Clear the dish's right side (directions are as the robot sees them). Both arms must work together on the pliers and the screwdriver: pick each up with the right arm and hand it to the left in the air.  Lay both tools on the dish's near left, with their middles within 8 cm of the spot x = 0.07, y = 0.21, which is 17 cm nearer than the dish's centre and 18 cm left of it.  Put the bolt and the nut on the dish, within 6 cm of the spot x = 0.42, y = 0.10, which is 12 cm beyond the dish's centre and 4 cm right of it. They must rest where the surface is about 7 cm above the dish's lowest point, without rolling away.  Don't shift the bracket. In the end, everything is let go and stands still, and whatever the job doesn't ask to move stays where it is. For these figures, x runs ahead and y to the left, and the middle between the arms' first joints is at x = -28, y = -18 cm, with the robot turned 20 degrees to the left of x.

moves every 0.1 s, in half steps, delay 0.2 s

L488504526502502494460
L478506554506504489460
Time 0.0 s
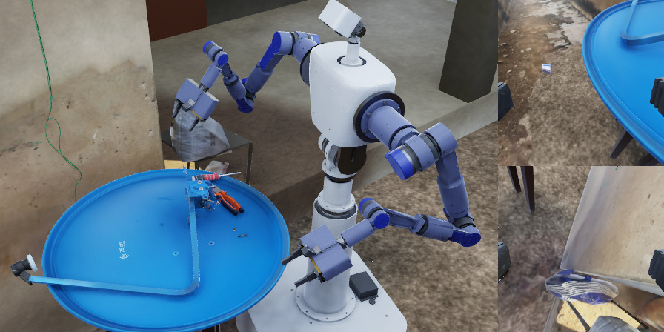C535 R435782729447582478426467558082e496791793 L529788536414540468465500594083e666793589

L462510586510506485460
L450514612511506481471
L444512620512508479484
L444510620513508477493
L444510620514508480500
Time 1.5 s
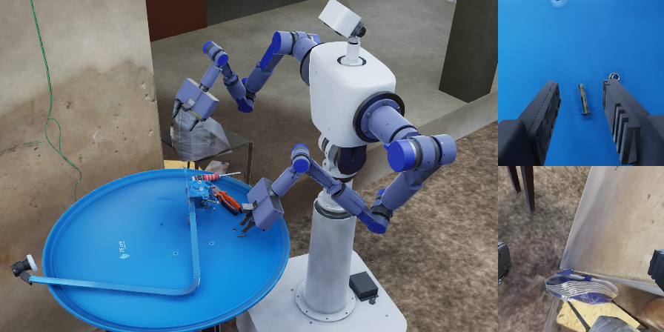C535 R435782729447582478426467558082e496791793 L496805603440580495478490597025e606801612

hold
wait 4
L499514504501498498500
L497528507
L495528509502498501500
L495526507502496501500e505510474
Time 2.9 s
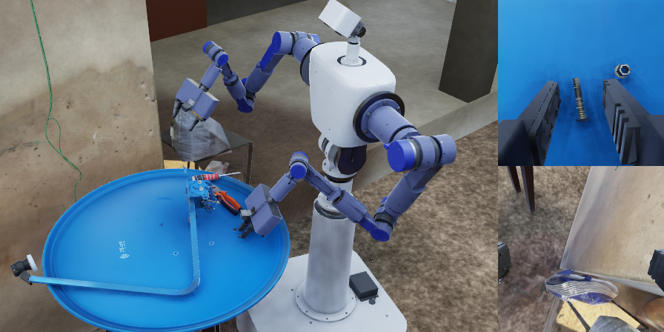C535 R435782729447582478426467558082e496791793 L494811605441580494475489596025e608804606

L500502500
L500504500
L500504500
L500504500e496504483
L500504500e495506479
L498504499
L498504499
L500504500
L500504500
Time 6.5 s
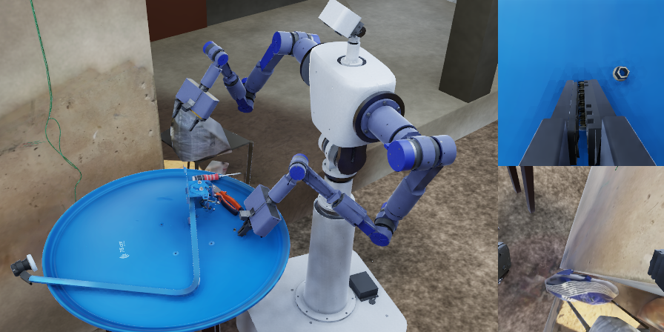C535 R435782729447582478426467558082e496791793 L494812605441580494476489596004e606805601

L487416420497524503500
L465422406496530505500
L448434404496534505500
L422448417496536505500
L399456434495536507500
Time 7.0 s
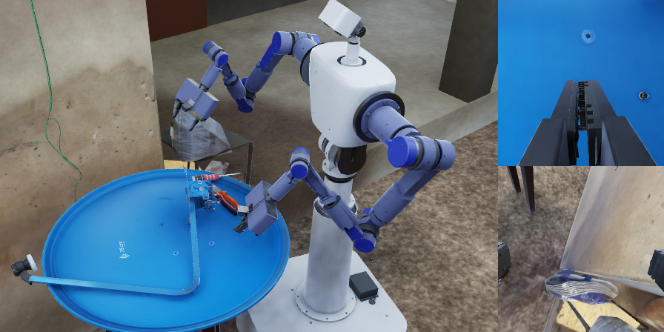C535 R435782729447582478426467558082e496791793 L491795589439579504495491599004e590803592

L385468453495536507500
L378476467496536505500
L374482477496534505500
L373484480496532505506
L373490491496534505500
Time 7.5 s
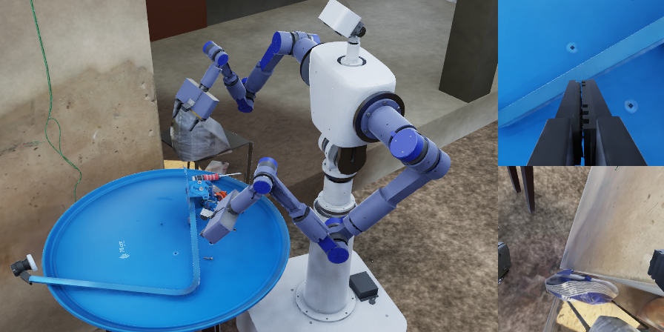C535 R435782729447582478426467558082e496791793 L463787576441577522530496595001e566795572

L500500500500500500500
L500500500500500500500
L473512503498512499500
L482492497
hold
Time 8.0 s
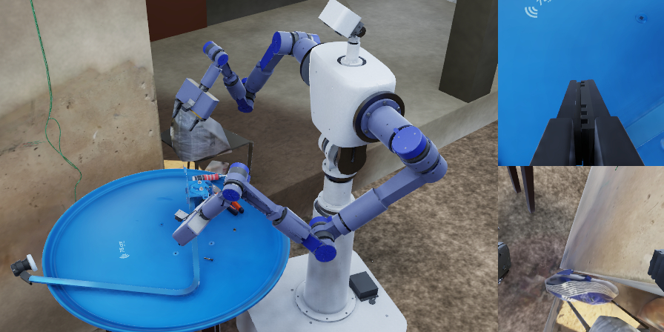C535 R435782729447582478426467558082e496791793 L447787575443577530545498589000e556787565

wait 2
L525500503500498500520
L551502506501496498520
L586506509501494496511
L611506512501492496500
L619512512502490494500
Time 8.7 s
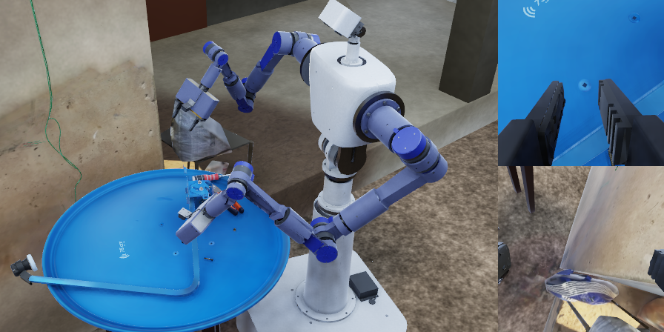C535 R435782729447582478426467558082e496791793 L453786575443577529543497590020e558789565

L621514513503490493500
L598536496503490493500
L575558481503490493500
L515574478502492494500
L459580483501494496500
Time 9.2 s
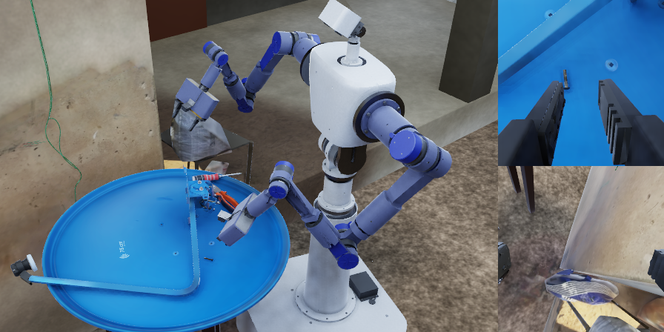C535 R435782729447582478426467558082e496791793 L481792576445579526535494593020e575800570

L456558497
L469536508
L483516506
L495504502
hold
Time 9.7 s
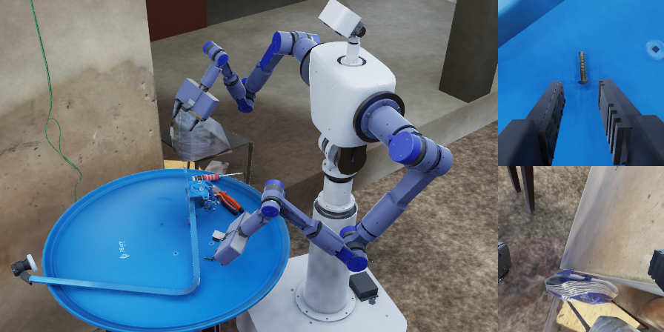C535 R435782729447582478426467558082e496791793 L476806573446581524531492595020e581802571

hold
L493504502500498500500
L485508505500496500500
L479512509503492499500
L474516512503490499500
L477512511500492500500
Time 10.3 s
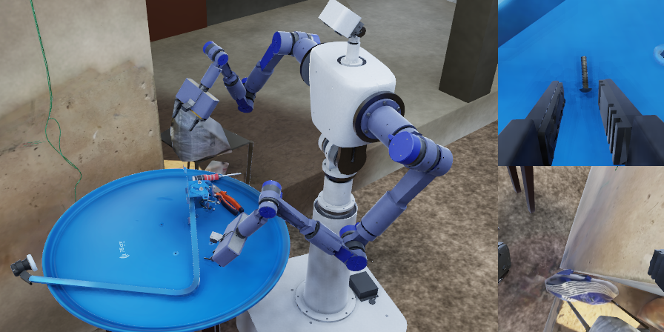C535 R435782729447582478426467558082e496791793 L473808574446581523528492596020e581802572

L485508507
L492508504
L497510503
L499510502
L500508500
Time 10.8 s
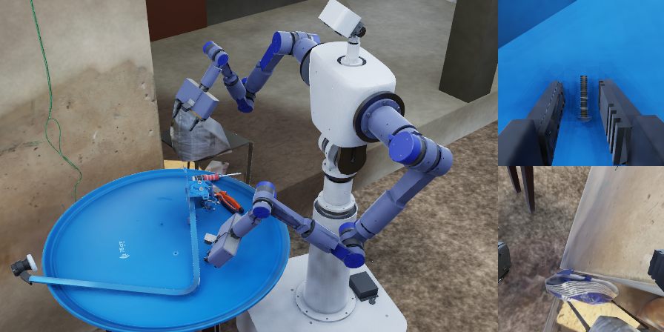C535 R435782729447582478426467558082e496791793 L469811576445581521524491597020e580802574

L500506500
hold
hold
hold
L500500500500500500480
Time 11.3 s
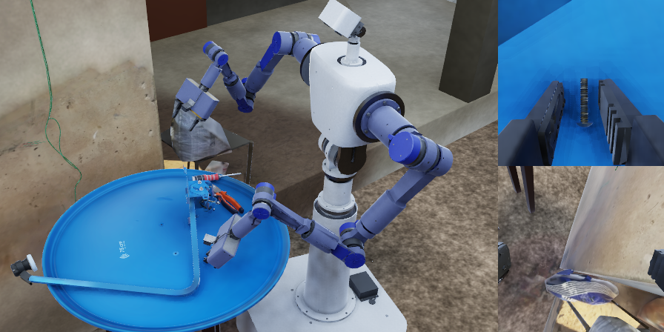C535 R435782729447582478426467558082e496791793 L469812576444580521524491597020e580802574

L500500500500500500480
L500500500501498498492
hold
hold
hold
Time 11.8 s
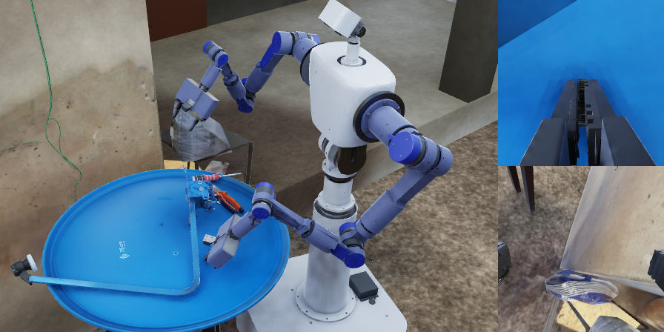C535 R435782729447582478426467558082e496791793 L469812576444581520523491597003e580802574

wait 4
L520484492500500500506
L540466485
L532430482
L520398482
L456408486497514507500
L401436491496526511500
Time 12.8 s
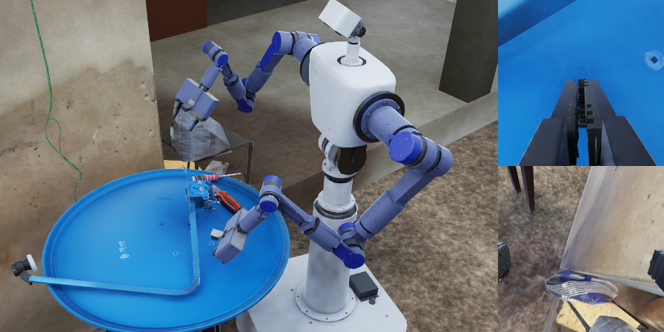C535 R435782729447582478426467558082e496791793 L475802574446582521523490597004e577800572

L379456491496526511500
L376464494495526509500
L375474503495526509500
L372480510496526511500
L376492524502504505500
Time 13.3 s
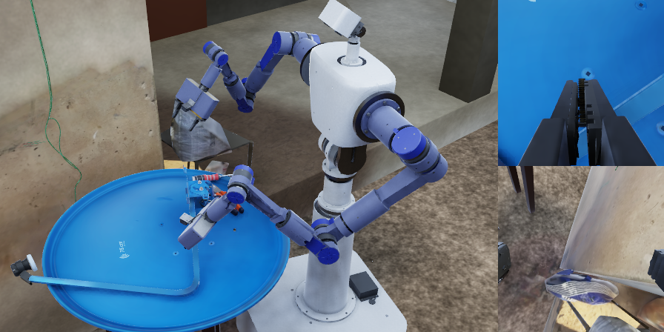C535 R435782729447582478426467558082e496791793 L449789573445578530545497589004e556787564

L379500534507484498500
L386516549509480499500
L391526558509478499500
L412544559507484498500
L430554557504490500500
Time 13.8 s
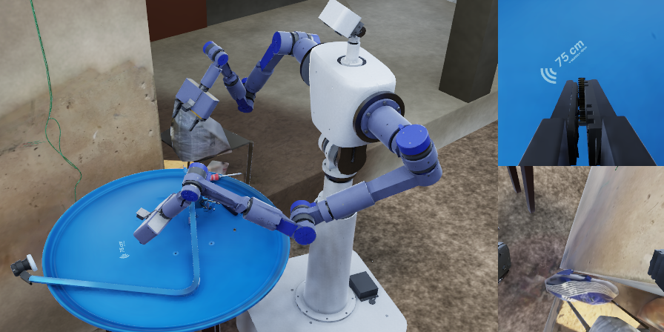C535 R435782729447582478426467558082e496791793 L417790580442575531540493591004e540770566

L461548541
L486538527
L496528511
L499520504
L499512502
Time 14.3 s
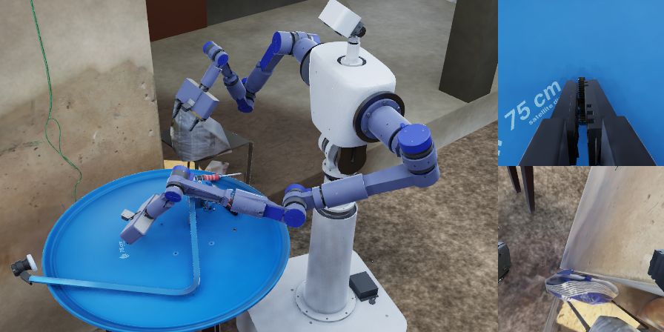C535 R435782729447582478426467558082e496791793 L405802592440575530534490593004e534763574

L499508502
hold
hold
hold
hold
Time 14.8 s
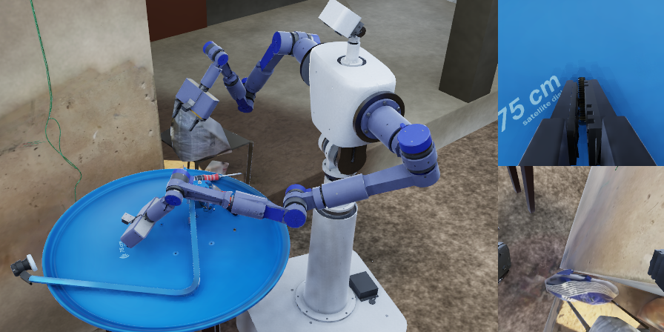C535 R435782729447582478426467558082e496791793 L405804592440575529534490593004e534763574

L500500500500500500521
L500500500500500500521
L500500500500500500511
hold
hold
hold
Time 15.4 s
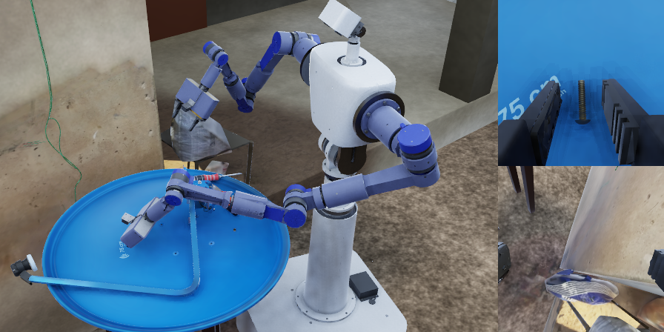C535 R435782729447582478426467558082e496791793 L404804592440575529534490593024e535764574

L504476489
L508450479
L538436461498506499500
L566426443496510500500
L590446437493516502500
L605466441490520503500
L616480453491518501500
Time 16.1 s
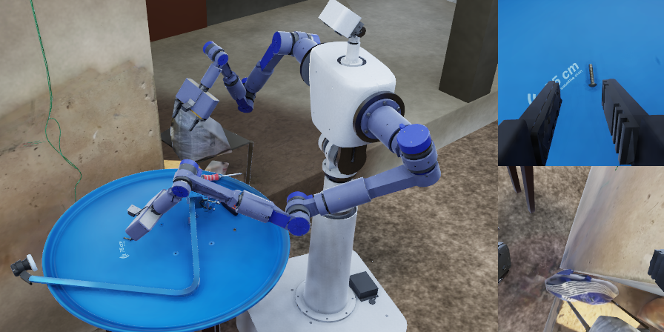C535 R435782729447582478426467558082e496791793 L415790583442575531540494591024e538768568

L621488466491516501500
L624496482495506502500
L626502494501494503500
L628510507501490503500
L627514515501490503500
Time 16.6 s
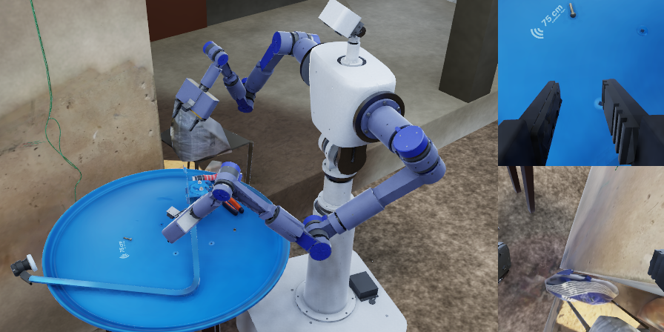C535 R435782729447582478426467558082e496791793 L446784574444576532550500586024e554784562

L624516523502492501500
L624518529502492501500
L612522550501490503500
L602526570501488503500
L571532597501490503500
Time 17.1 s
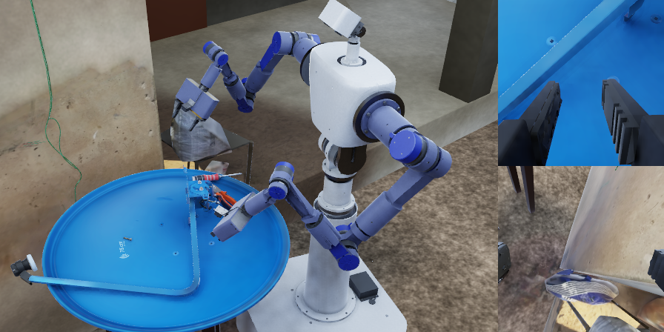C535 R435782729447582478426467558082e496791793 L478787579439574528542501591024e577800570

L543538612501492503500
L520544608502494501500
L506552598502494501500
L494548562
L488542527
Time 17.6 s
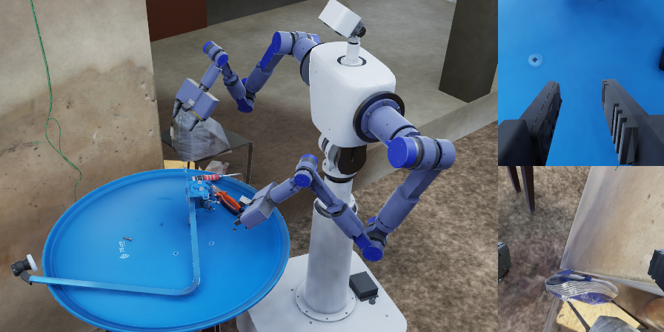C535 R435782729447582478426467558082e496791793 L491797604435572523534502594024e599806587

L489520507
L497506501
hold
hold
L500508500
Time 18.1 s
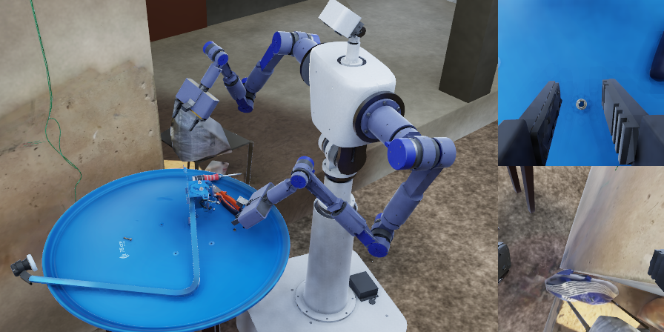C535 R435782729447582478426467558082e496791793 L489803611435572523534501594024e604807591

L500516500
L500526500
L499532497
L501526498
L501518498
L500514500
